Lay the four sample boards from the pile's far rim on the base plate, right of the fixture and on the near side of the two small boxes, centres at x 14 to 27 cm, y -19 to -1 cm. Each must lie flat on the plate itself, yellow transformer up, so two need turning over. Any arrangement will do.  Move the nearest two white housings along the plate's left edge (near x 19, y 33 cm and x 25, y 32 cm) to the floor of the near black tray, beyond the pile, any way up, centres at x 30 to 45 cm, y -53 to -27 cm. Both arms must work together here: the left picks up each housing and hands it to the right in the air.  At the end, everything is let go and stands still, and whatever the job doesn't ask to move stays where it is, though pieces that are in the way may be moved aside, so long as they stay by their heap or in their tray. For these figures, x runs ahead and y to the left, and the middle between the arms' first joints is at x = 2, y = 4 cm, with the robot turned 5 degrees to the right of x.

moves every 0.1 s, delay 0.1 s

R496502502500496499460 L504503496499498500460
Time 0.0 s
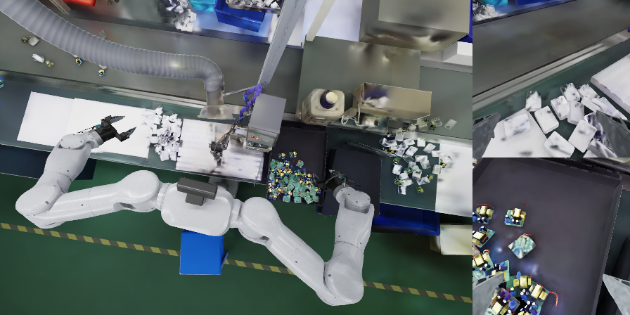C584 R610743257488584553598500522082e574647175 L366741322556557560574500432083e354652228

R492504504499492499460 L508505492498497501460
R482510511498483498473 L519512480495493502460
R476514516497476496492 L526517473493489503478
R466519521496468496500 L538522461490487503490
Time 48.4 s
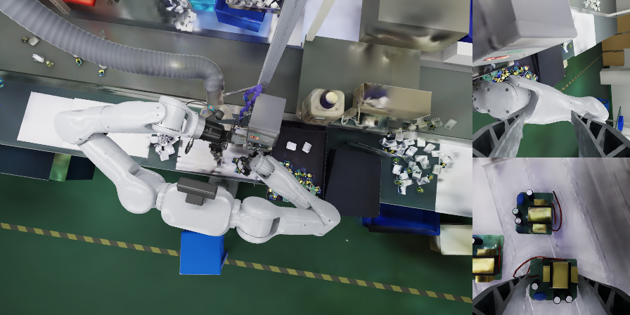C584 R515779271472595513545501589037e585691210 L507668280581555480549417474040e378651293

R500500500500500499514
R500500500500500499510
R501493499501500501506
R504487499501500502500
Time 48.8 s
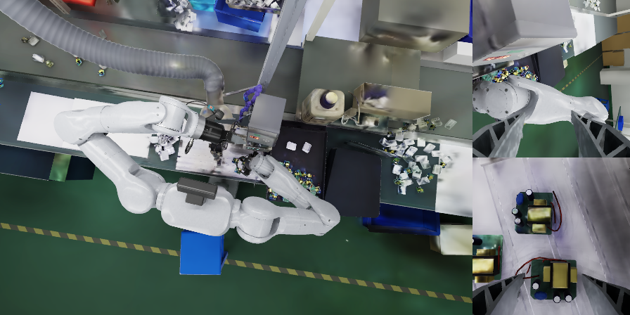C584 R514778271471595514545500589046e585688209 L507668280581555480549417474040e378651293

R514478493503500504500
R521470486504500507500
R540473475503498505500
R552477470502496503500
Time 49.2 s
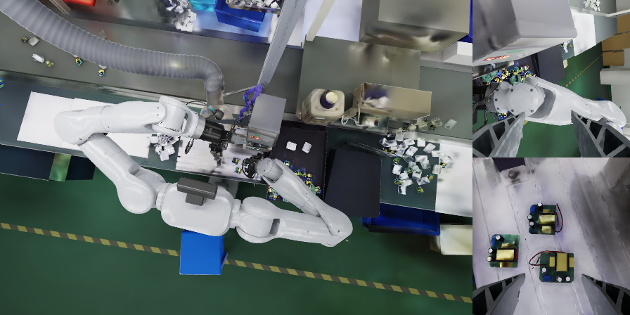C584 R520767267459589520543500590046e587672203 L507668280581555480549417474040e378651293

R563484474498490495500
R567489481496483488500
R556490498500476490500
R546492506502471493500
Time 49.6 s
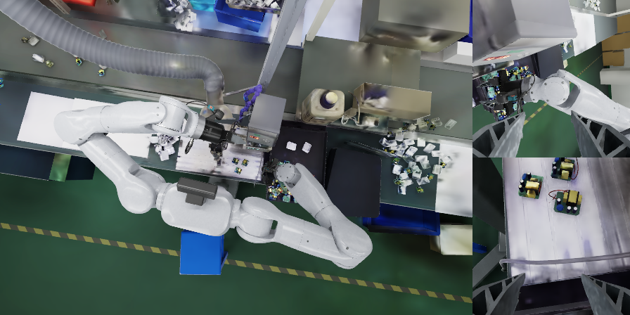C584 R540762259462592509523500597046e587653199 L507668280581555480549417474040e378651293

R536496512504470496500
R528498515504470498500
R522499516504469499500
R518500519505469499500
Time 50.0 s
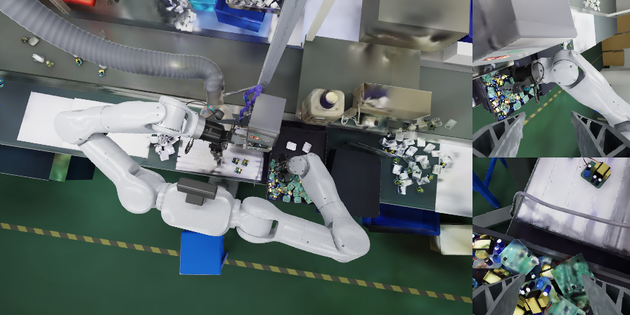C584 R555760262466594496476496597046e588659201 L507668280581555480549417474040e378651293

R513502520505469500500
R509503521505469500500
R504505522505470500500
R500506523505469501500
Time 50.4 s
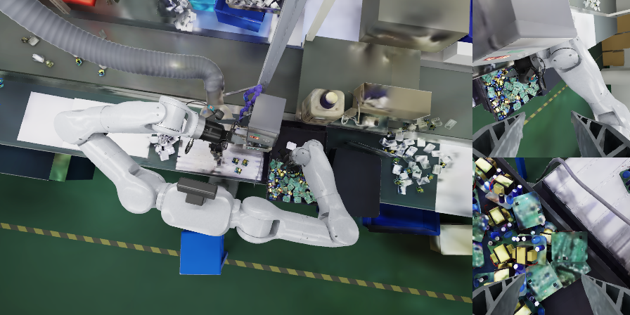C584 R562761269474595485429492570046e588675207 L507668280581555480549417474040e378651293

R495508523504470501500
R492509524504472500500e497520528
R491507518504479501500e499506522
R497501514503487500500
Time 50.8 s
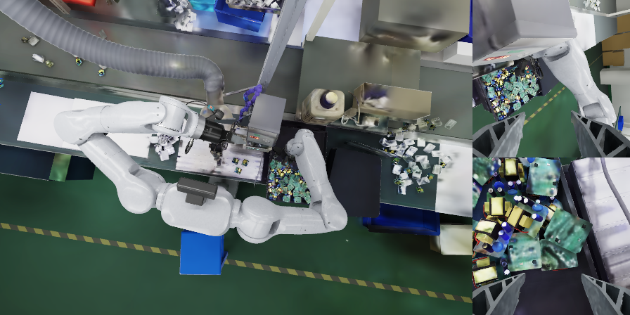C584 R560765275479596480409489539046e587685214 L507668280581555480549417474040e378651293

R500500507501495499500
R499500503
hold
hold
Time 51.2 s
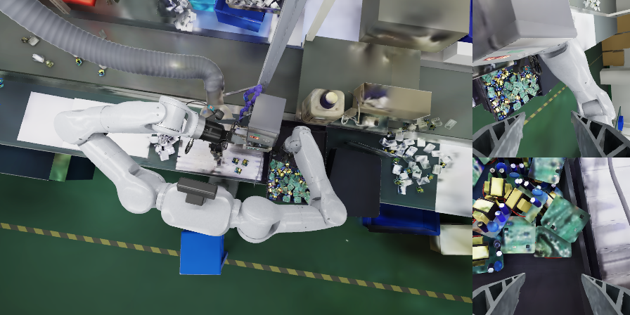C584 R560765278481596480406488531046e587685217 L507668280581555480549417474040e378651293

hold
R500504499
R499508498500502500500
R497512497
R497514496
R497513496e501495502
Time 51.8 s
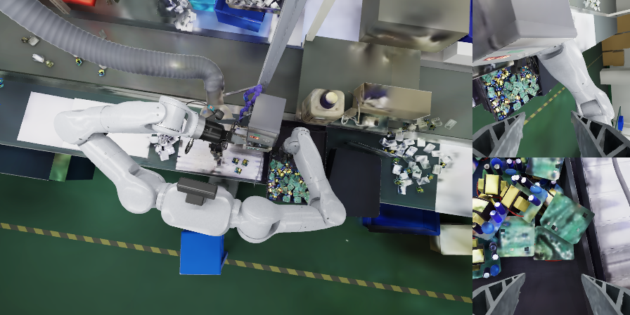C584 R559769277481596480406489532046e587686217 L507668280581555480549417474040e378651293

R497511497e502493503
R501504497
R500500494
R499500491
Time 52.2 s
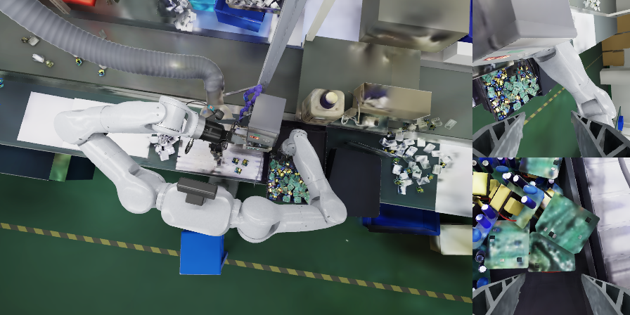C584 R558772276481596480406488533046e587685217 L507668280581555480549417474040e378651293

R498501490
R499501494500501500476
R500500497500501500476
R500500499500500500486
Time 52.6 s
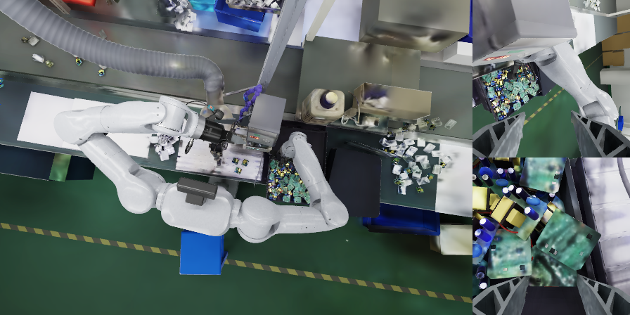C584 R558772273481596480406488533037e588683216 L507668280581555480549417474040e378651293

R500500499500500500486
R500500499500500500486e501495501
hold
hold
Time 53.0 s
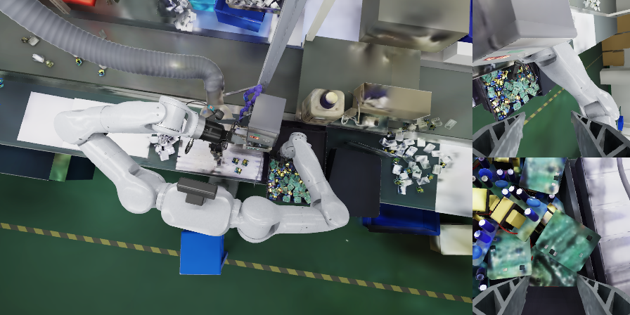C584 R557772273481596480406488533037e588683216 L507668280581555480549417474040e378651293

hold
R502500505
R504499511
R505495516
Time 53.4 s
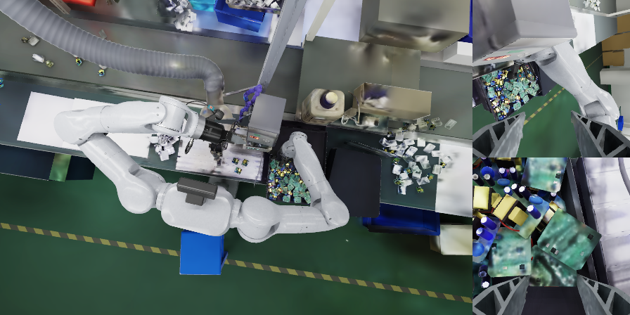C584 R558772274481596480406488533037e588683217 L507668280581555480549417474040e378651293

R505491517
R505478512
R505467507501501500490
R508458503499509496490e505474496
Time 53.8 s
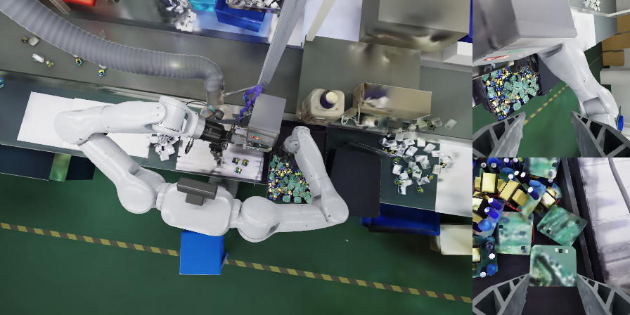C584 R560764278480596480407488534037e588681219 L507668280581555480549417474040e378651293

R510455499497517493490e505473494
R513454500497522491490
R513457498496527490490
R512458496496529490490
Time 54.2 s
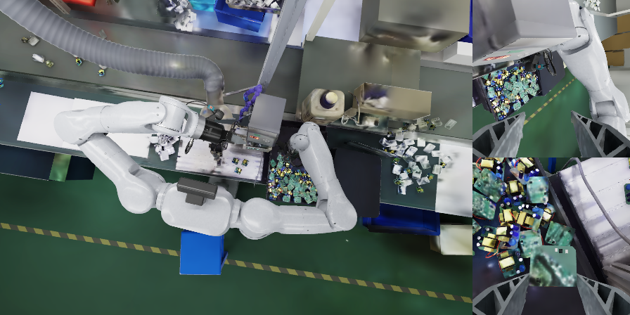C584 R563748276483596477420501561037e589671217 L507668280581555480549417474040e378651293

R514451498496532488490e499449494
R511441497496538489490e496442490
R510431495496544489490e491428486
R503418494497551494490e486423475
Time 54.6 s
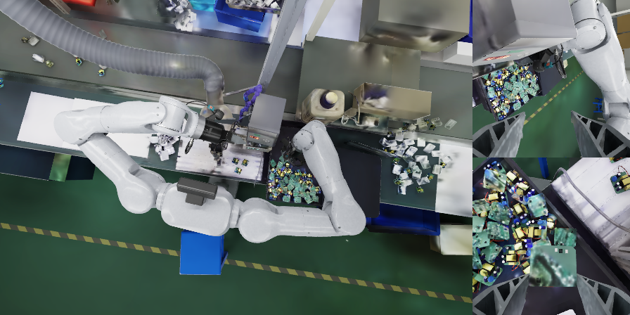C584 R563738274485596475437510577037e589659217 L507668280581555480549417474040e378651293

R499407492498557498490e481424461
R490397491501560505490e479435443
R480391491505561513490e477450427
R467389493510558522490e472461415
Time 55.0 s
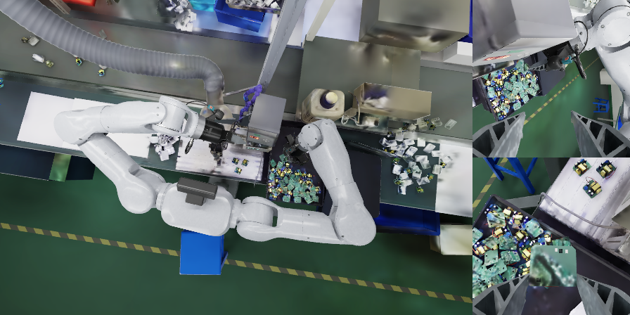C584 R560722273477595478463513592037e587647213 L507668280581555480549417474040e378651293

R455388495515555529490e464466406
R444391498519551535490e457473402
R439395500522547538490e451482400
R433408505524540539490e453495409
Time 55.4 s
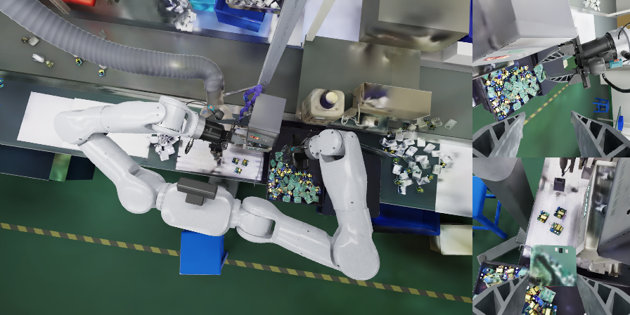C584 R547698272452588500502502600037e580637196 L507668280581555480549417474040e378651293

R433425509524532536490e458507423
R444453510519519527490e473513450
R461483507513507514490
R475496506507502508490
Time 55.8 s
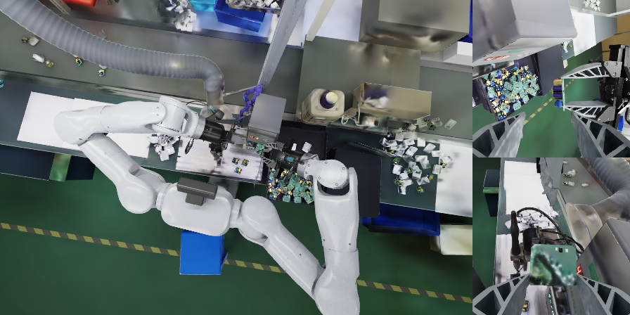C584 R523675276427556539538485591037e568637174 L507668280581555480549417474040e378651293

R485498503504501505490
R494498503502501503490
R499499502
R501499502
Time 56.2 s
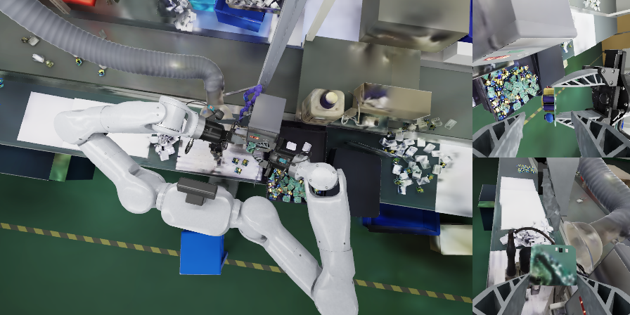C584 R516674277424550542539483591037e568638173 L507668280581555480549417474040e378651293

R501499502
R502500502
R502500502
hold
hold
